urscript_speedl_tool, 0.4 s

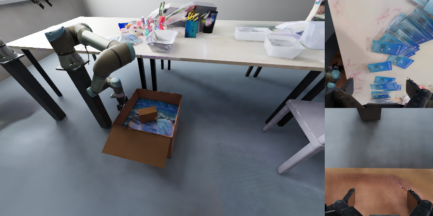R -376 882 847, 0 100 0, 27 0 96, 87. L -969 176 1376, 57 82 -8, 14 0 99, 88. Camera 450, -2 72 69, 100 2 0

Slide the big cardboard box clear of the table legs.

speedl(in_tool([0.003, 0.001, 0.003, 0.00, 0.00, 0.00]), a=5) # right
rq_move(0) # right
speedl(in_tool([0.000, 0.000, 0.000, 0.00, 0.00, 0.00]), a=5) # left
rq_move(1) # left
